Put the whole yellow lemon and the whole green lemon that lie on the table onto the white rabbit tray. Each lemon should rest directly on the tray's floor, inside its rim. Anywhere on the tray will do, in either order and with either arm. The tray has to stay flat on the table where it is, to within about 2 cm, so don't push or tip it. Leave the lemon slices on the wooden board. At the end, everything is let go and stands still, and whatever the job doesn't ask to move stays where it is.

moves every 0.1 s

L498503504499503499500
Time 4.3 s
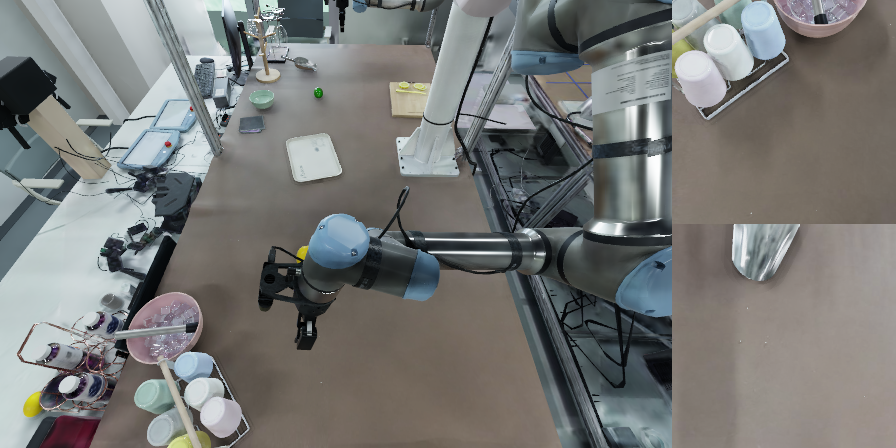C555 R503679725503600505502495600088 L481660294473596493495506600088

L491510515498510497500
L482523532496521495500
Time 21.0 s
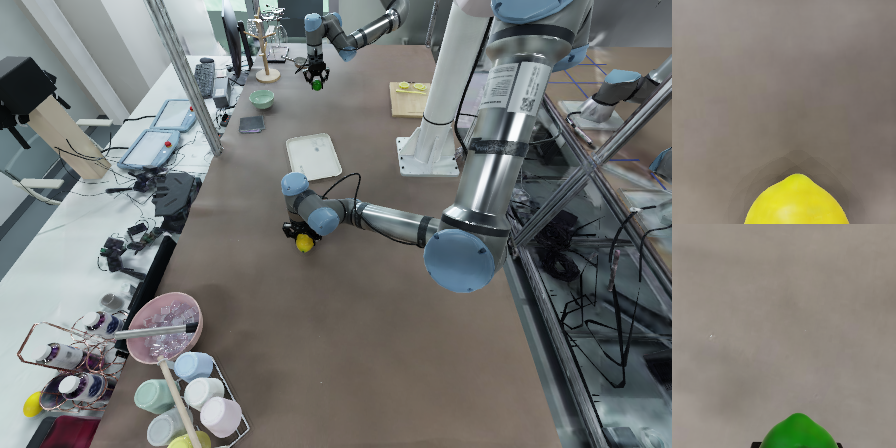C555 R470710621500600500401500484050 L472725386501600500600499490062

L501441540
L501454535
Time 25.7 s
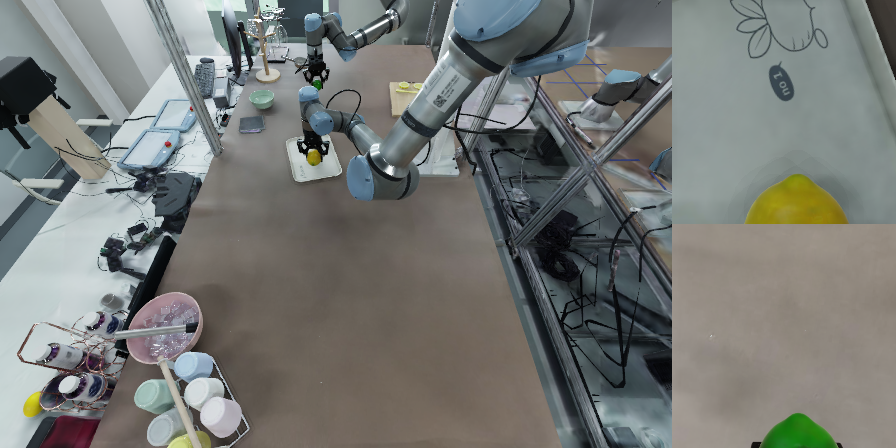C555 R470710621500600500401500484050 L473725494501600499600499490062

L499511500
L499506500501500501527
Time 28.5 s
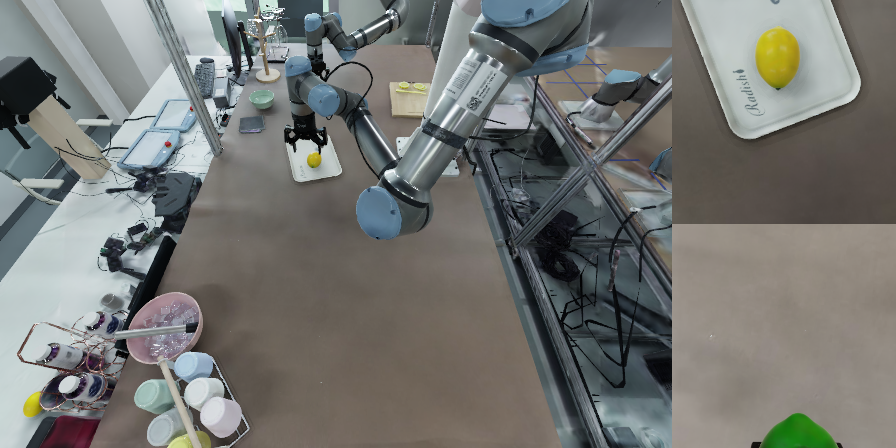C555 R470710621500600500401500484050 L472680453500600500600500490088

hold
R496503491
R488509465
R477518426
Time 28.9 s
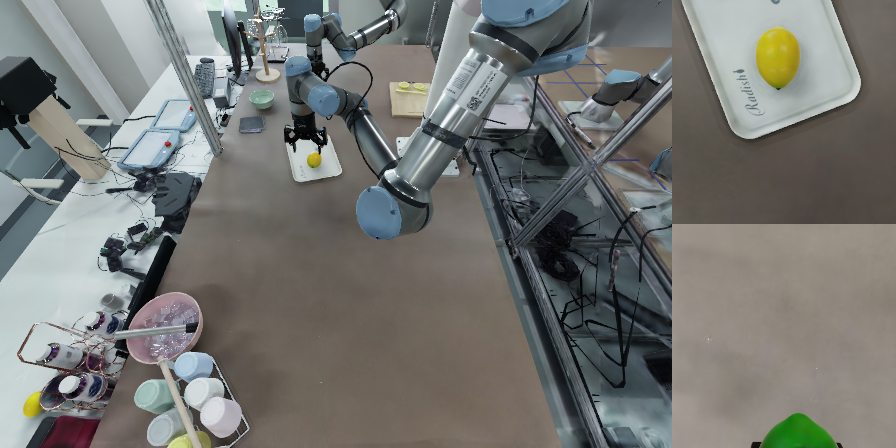C555 R469710618500600500401500484050 L472680453500600500600500490088

R469525379501500500490
R474522392
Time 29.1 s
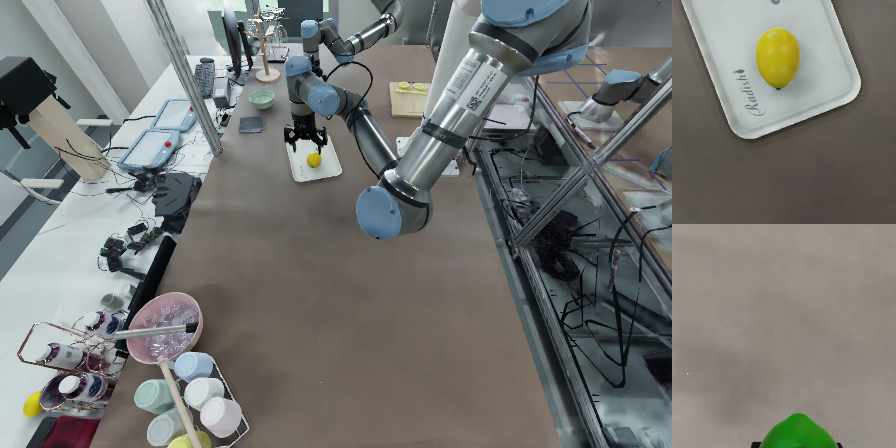C555 R465713607500600500401500484050 L472679453500600500600500490088

R476522359
R485516391
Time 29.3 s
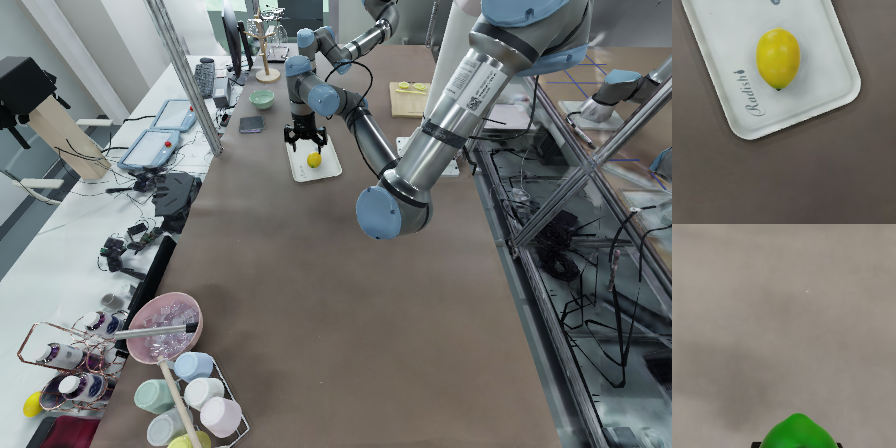C555 R462716591500600501401500484050 L472679453500600500600500490088

R489514359
R495509391
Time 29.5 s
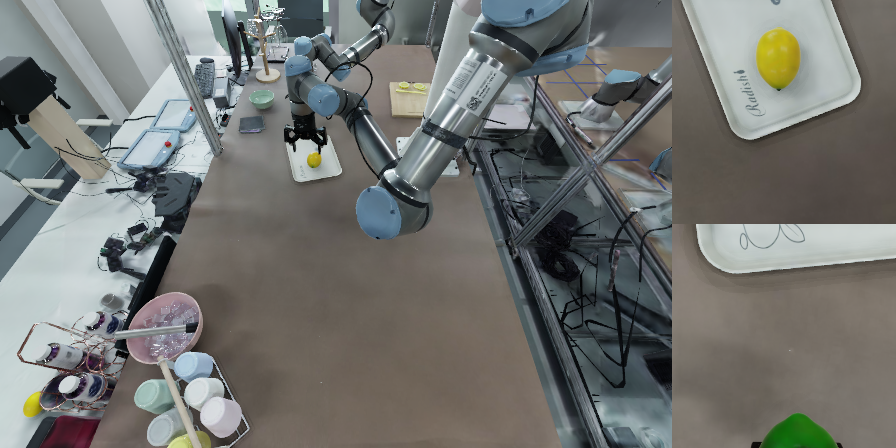C555 R461718577500600501401500484050 L472679453500600500600500490088

R501506362
R503503394
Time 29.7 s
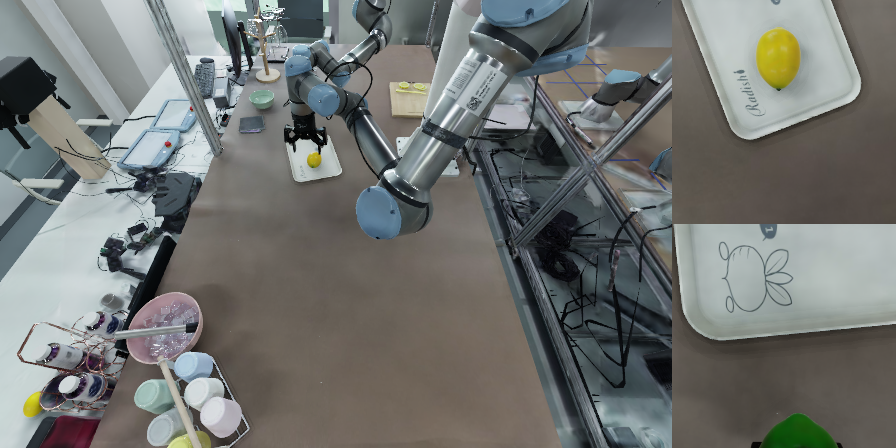C555 R460719562500600501401500484050 L472680453500600500600500490088

R510500375
R515496374499500500490
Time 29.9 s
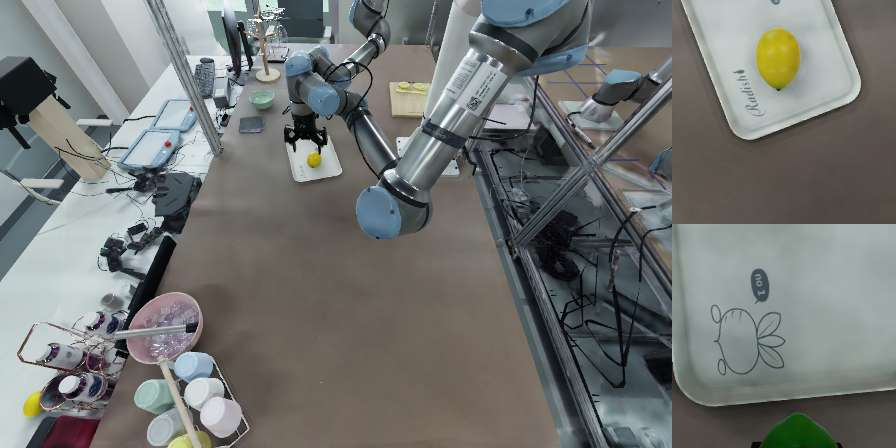C555 R461719548500600501401500484050 L472680453500600500600500490088

R514496400
R514495417
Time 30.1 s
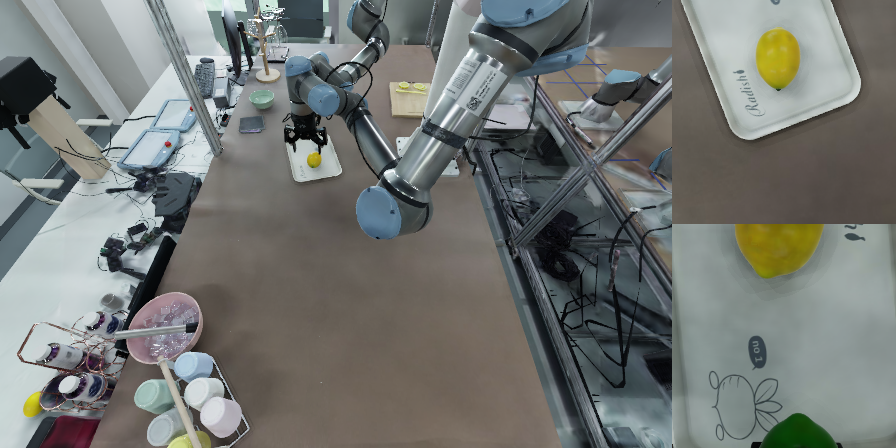C555 R463718534500600500401500484050 L472680453500600500600500490088

R510496447
R506498468
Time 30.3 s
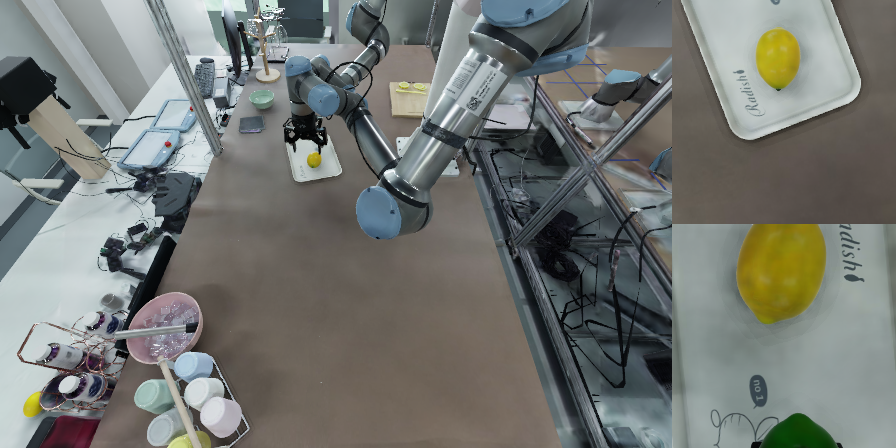C555 R465718527500600500401500484050 L472680453500600500600500490088

R504499482
R502500491
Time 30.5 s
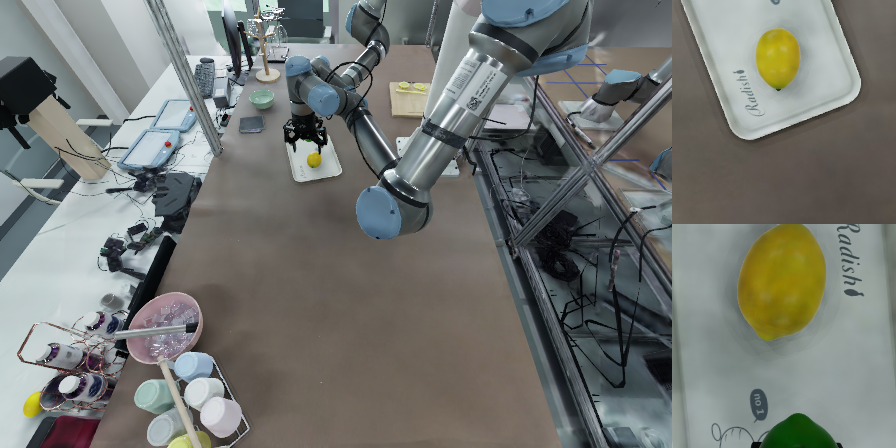C555 R465718524500600500401500484050 L472680453500600500600500490088

R502500495
R501500498
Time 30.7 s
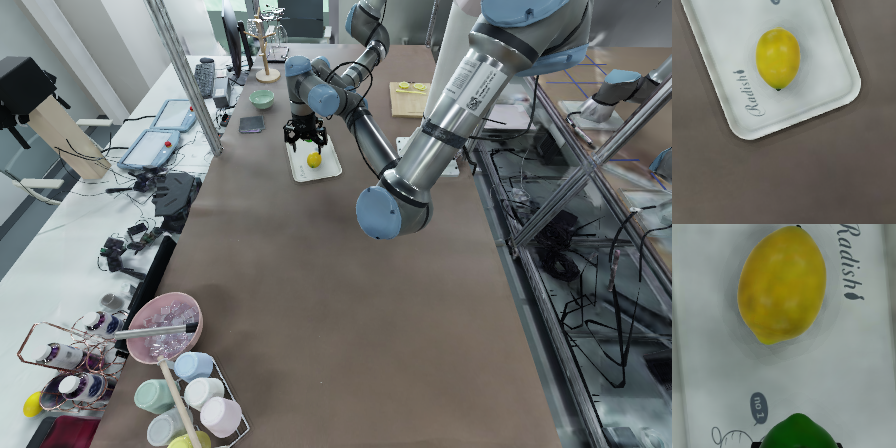C555 R465718524500600500401500484050 L472680453500600500600500490088

hold
hold
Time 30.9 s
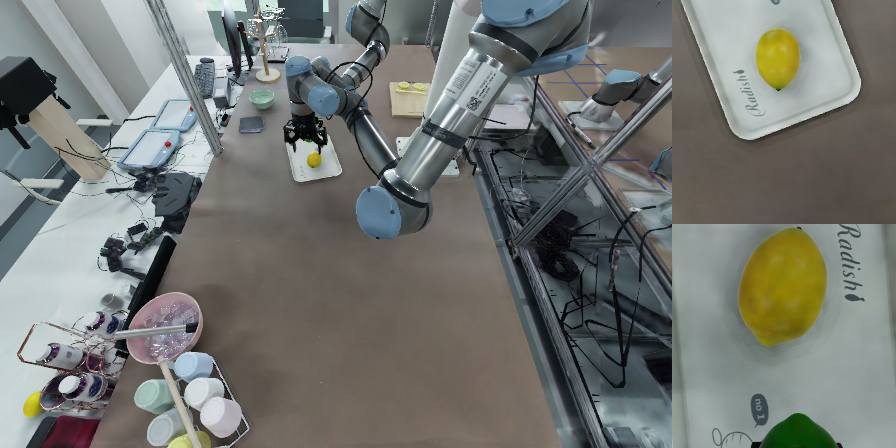C555 R466718523500600500401500484050 L472680453500600500600500490088

hold
R500506500
R500512500
R500518500
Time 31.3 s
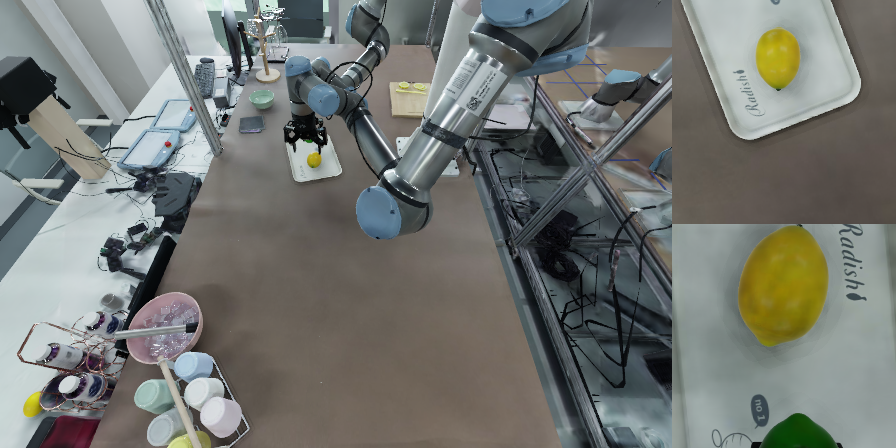C555 R466719523500600500401500484050 L472680453500600500600500490088

R500521500
R500523500
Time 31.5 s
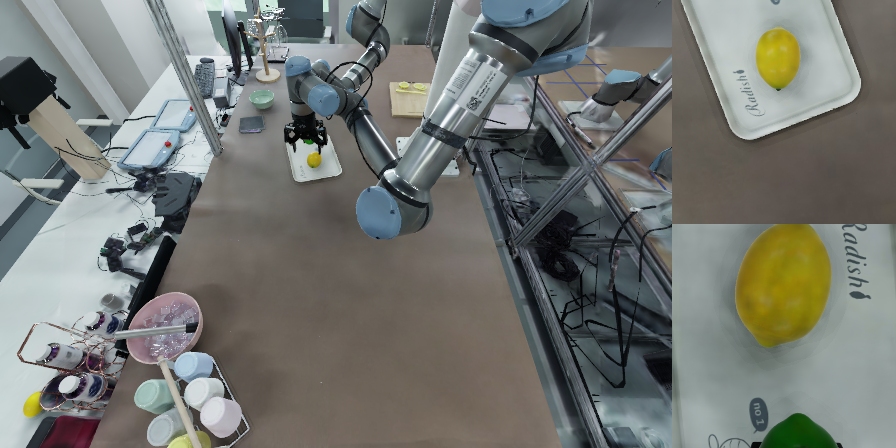C555 R466721523500600500401500484050 L472680453500600500600500490088

R500524500
R500518500
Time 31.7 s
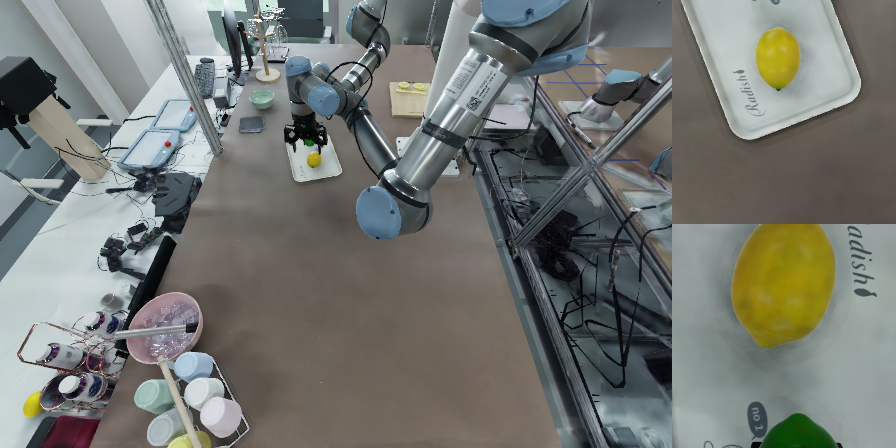C555 R466724524500600500401500484050 L472680453500600500600500490088

R500516500
R499513500
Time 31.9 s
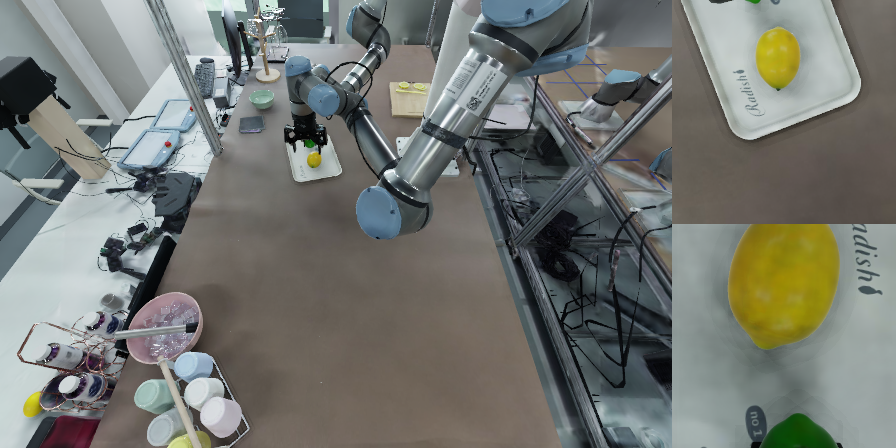C555 R466726524500600500401500484050 L472680453500600500600500490088

R499511500
R499509500
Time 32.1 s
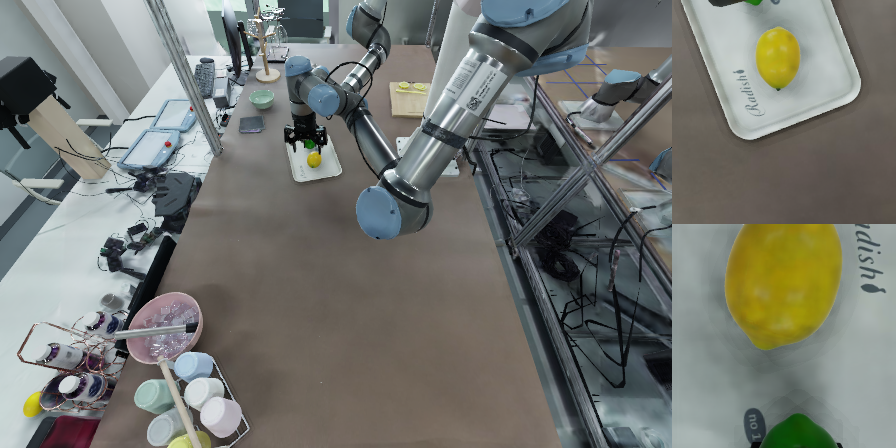C555 R466728524500600500401500484050 L472680453500600500600500490088

R500506500500500500539
R500503500500500500539
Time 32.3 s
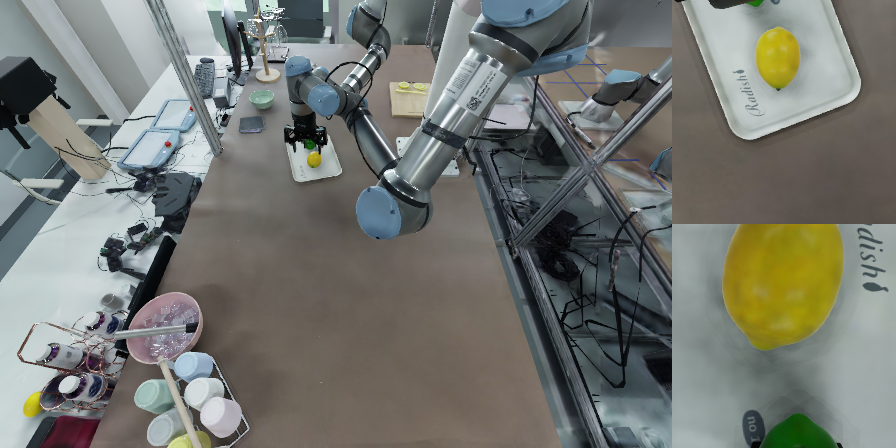C555 R466729524500600500401500484050 L472680453500600500600500490088

R500501500500500500539
R500500500500500500539
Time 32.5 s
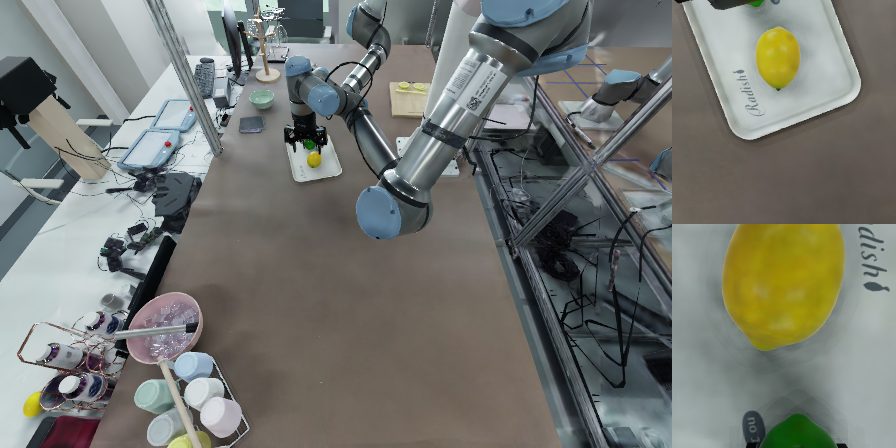C555 R466729524500600500401501484064 L472680453500600500600500490088

R500479500500500500532
R499459500500500500516
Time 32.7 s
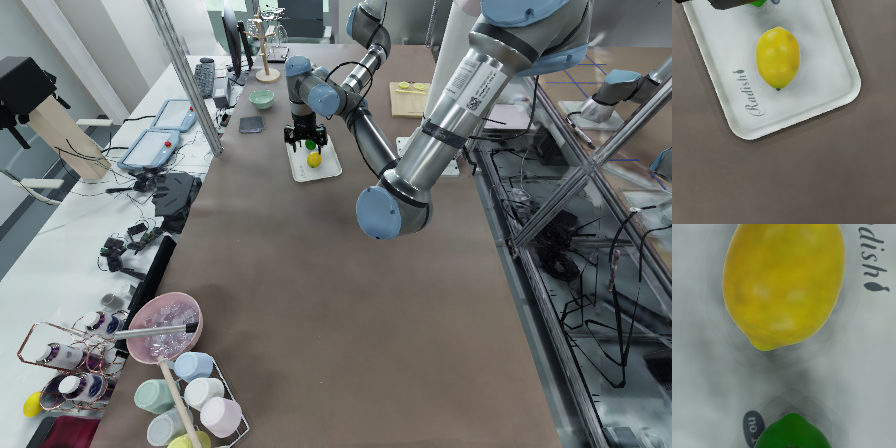C555 R466728523500600500401501484087 L472680453500600500600500490088

R500438511
R499425524
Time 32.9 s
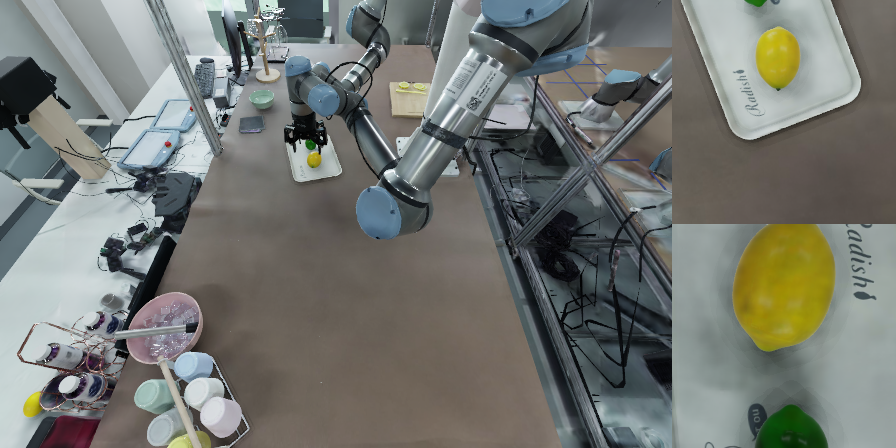C555 R466721524500600500401500484088 L472680453500600500600500490088

R501429538
R502436547
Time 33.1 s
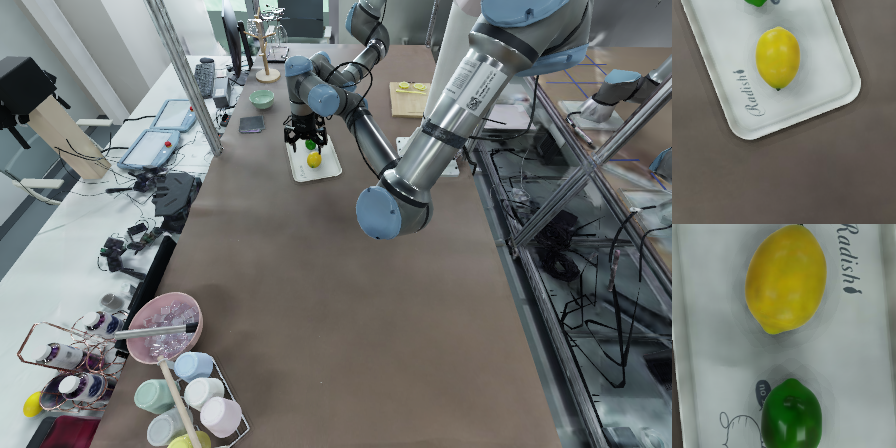C555 R466712527500600500401500484088 L472680453500600500600500490088

R502455540
R501471529
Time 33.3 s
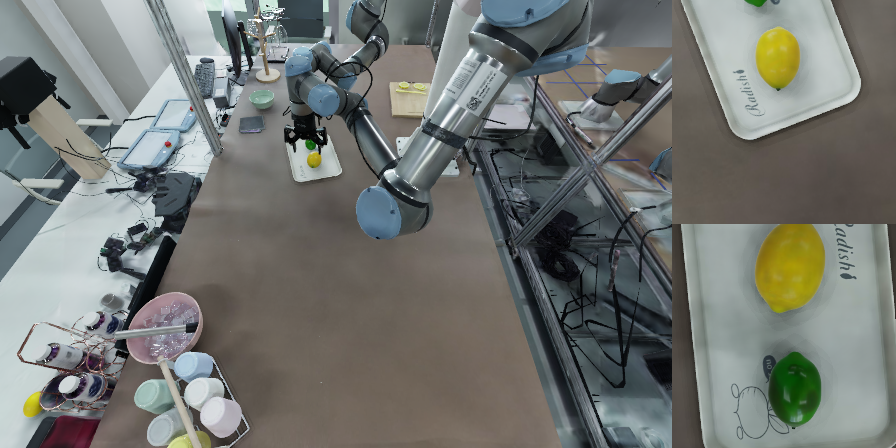C555 R466706532500600500401500484088 L472680453500600500600500490088

R501484518
R500492510
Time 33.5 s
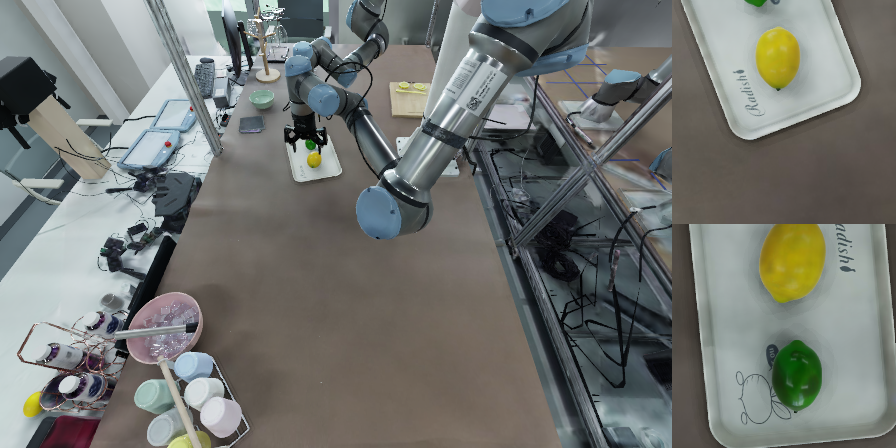C555 R466703535500600500401500484088 L472680453500600500600500490088

R500496506
R499498504
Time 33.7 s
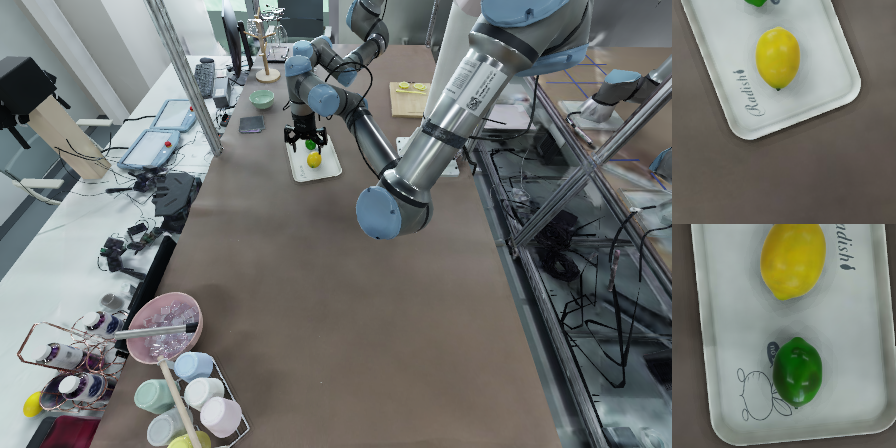C555 R466703535500600500401500484088 L472680453500600500600500490088

R499499502
hold
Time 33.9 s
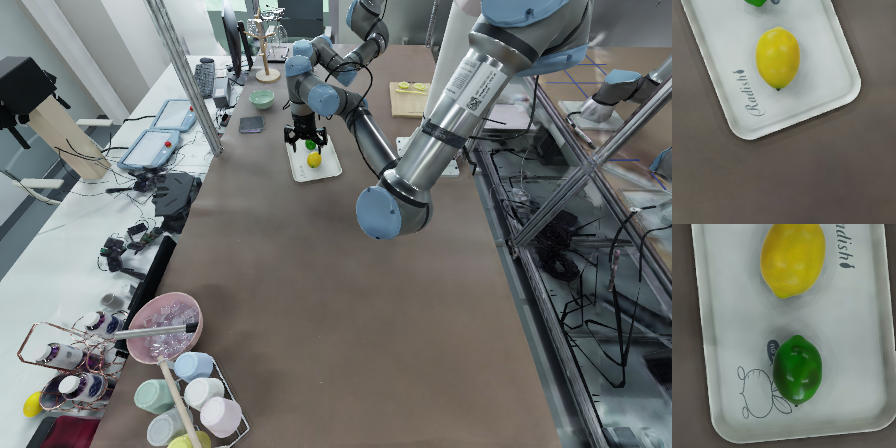C555 R466703536500600500401500484088 L472680453500600500600500490088

hold
hold
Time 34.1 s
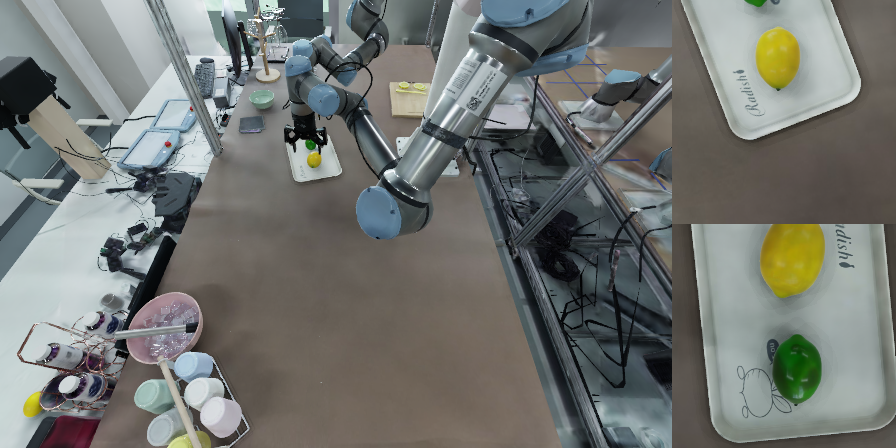C555 R466702536500600500401500484088 L472680453500600500600500490088

hold
hold
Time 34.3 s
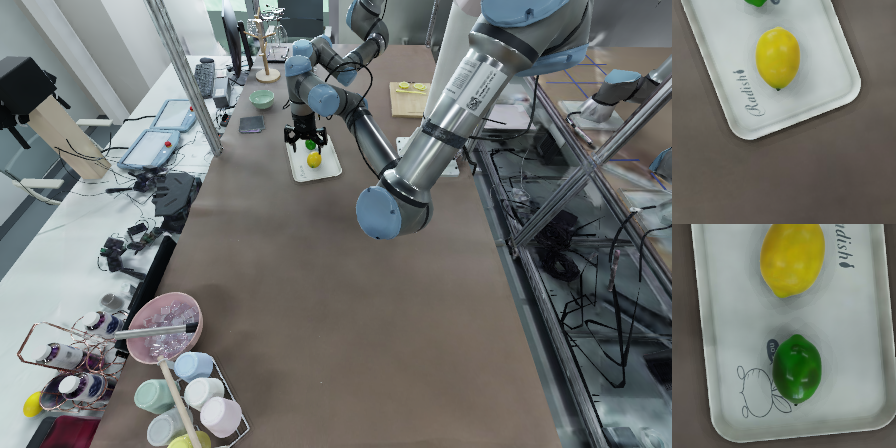C555 R466702536500600500401501484088 L472680453500600500600500490088

hold
hold
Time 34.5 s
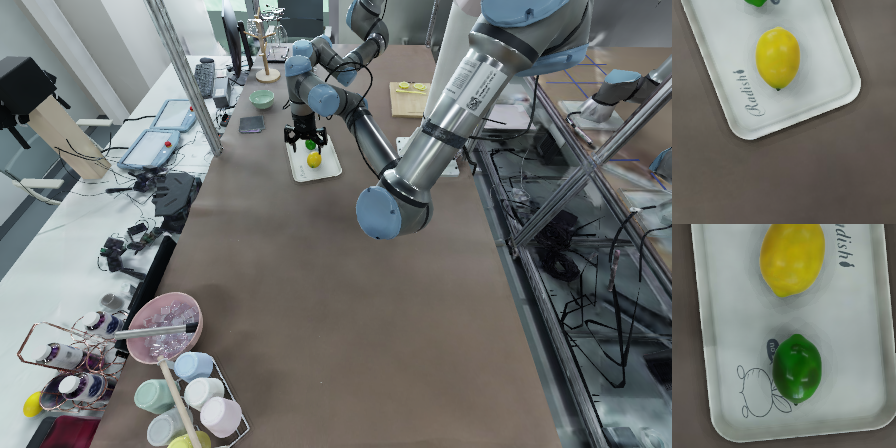C555 R466703536501600500401501484088 L472680453500600500600500490088

hold
hold
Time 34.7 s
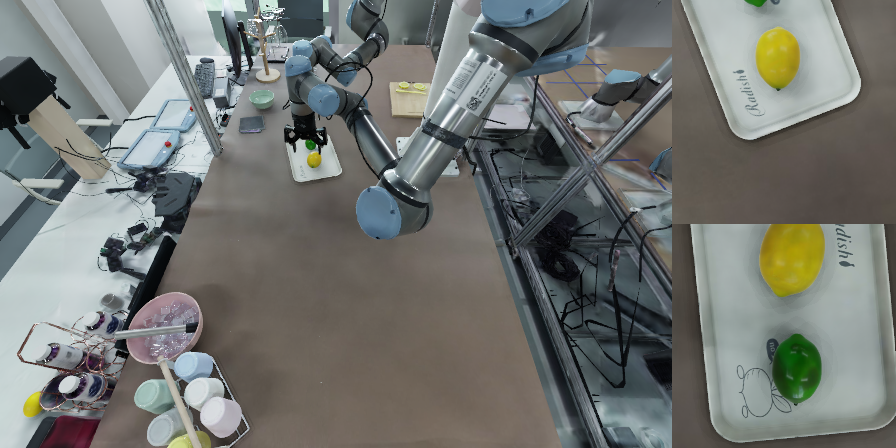C555 R466703536501600500401501484088 L472680453500600500600500490088

hold
hold
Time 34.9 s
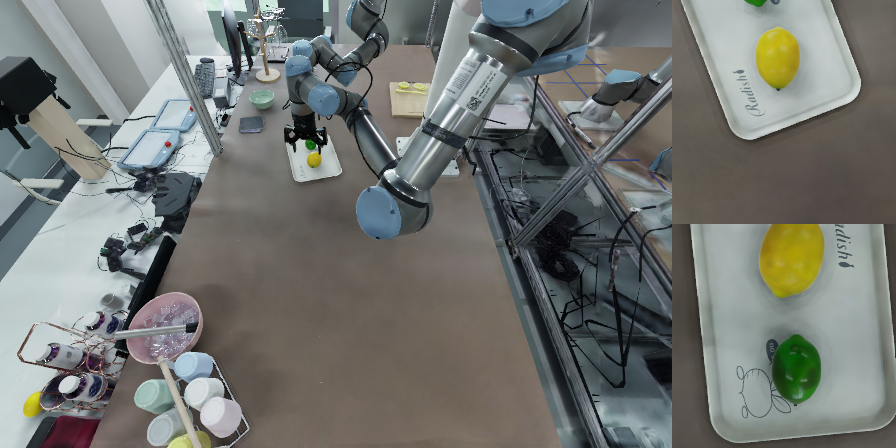C555 R466703536500600500401501484088 L472680453500600500600500490088

hold
hold
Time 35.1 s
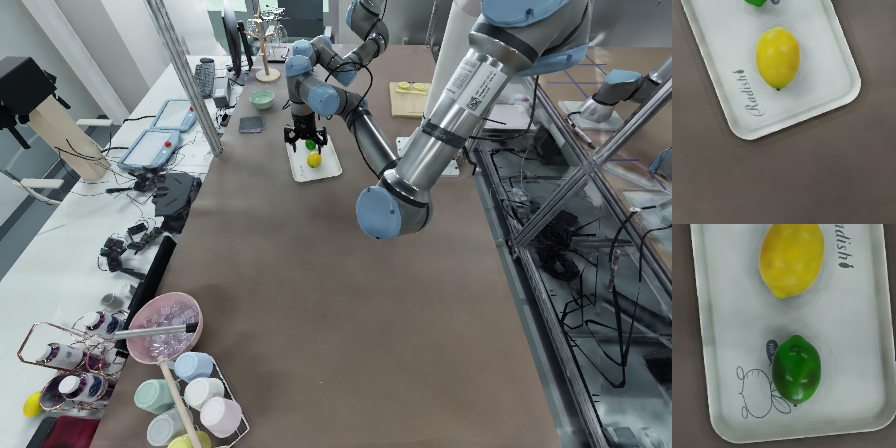C555 R466703536500600500401501484088 L472680453500600500600500490088

done
